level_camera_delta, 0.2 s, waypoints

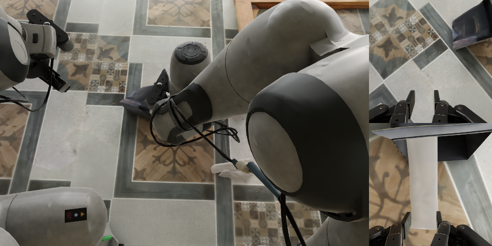R 27 827 379, -1 100 1, 41 -1 91, 43. L -303 660 409, 13 98 16, 76 0 -65, 33. Camera 862, 3 91 42, 100 -3 0

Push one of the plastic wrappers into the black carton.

R464515520498501499461 L500500500499501500499
